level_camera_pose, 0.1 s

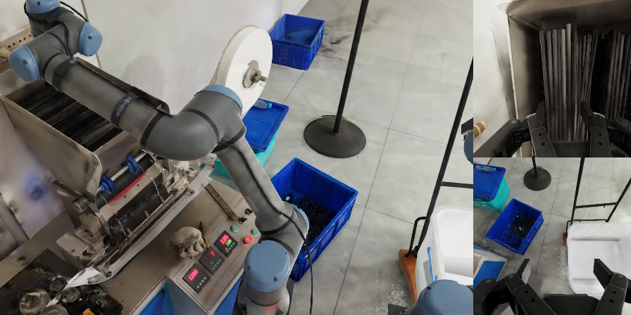R 653 691 774, 11 87 48, 98 0 -22, 88. L -553 682 1002, -26 95 18, 79 31 -53, 54. Camera 1212, 0 70 72, 100 0 0
R663673443511587548598500478088 L362670501474595518579531447054

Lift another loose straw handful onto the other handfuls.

L364665499474595518579531447054
